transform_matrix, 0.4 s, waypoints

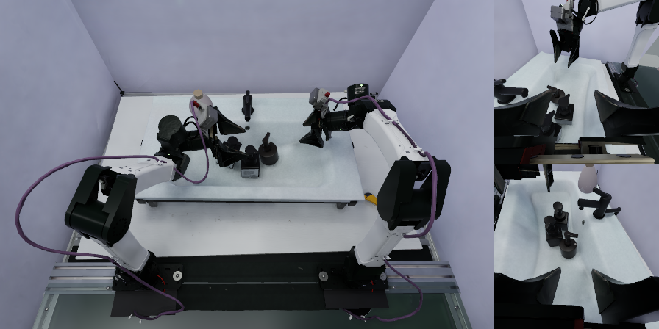R 409 -172 185, 25 85 -46, 97 -24 8, 61. L 336 22 235, 12 -99 11, -99 -11 8, 91. Camera -112 12 854, 51 0 -86, 0 -100 0
right matrix: 0.040 0.968 0.248 0.409 0.464 -0.237 0.853 -0.172 0.885 0.081 -0.459 0.185; gripper: 0.061
left matrix: 0.064 -0.991 0.119 0.336 0.114 -0.111 -0.987 0.022 0.991 0.077 0.106 0.235; gripper: 0.091

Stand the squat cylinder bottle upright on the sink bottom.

right matrix: 0.064 0.978 0.198 0.389 0.386 -0.207 0.899 -0.164 0.920 0.019 -0.390 0.206; gripper: 0.062
left matrix: 0.065 -0.991 0.119 0.336 0.114 -0.111 -0.987 0.022 0.991 0.078 0.106 0.235; gripper: 0.090
